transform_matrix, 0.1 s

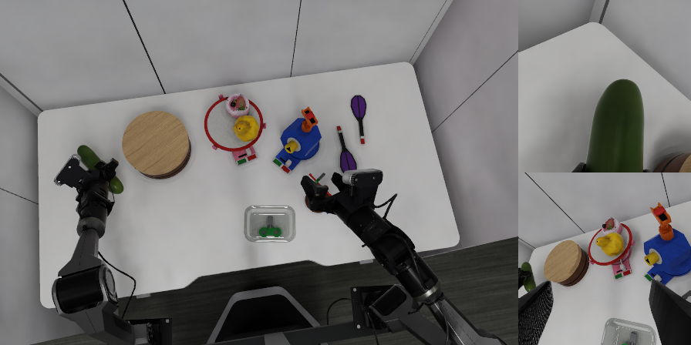R 281 -160 358, 77 39 -51, 11 -86 -50, 74. L 448 397 105, 65 20 -74, 56 -78 29, 38. Camera 65 2 1257, 27 -3 -96, -13 -99 0
right matrix: 0.628 0.107 0.771 0.281 -0.328 -0.862 0.387 -0.160 0.706 -0.496 -0.506 0.358; gripper: 0.074
left matrix: 0.515 0.562 0.648 0.448 0.599 -0.776 0.197 0.397 0.613 0.287 -0.736 0.105; gripper: 0.038

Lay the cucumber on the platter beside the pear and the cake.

right matrix: 0.627 0.108 0.771 0.280 -0.328 -0.862 0.387 -0.160 0.707 -0.495 -0.505 0.358; gripper: 0.076
left matrix: 0.409 0.641 0.649 0.482 0.637 -0.710 0.300 0.376 0.654 0.291 -0.699 0.150; gripper: 0.028
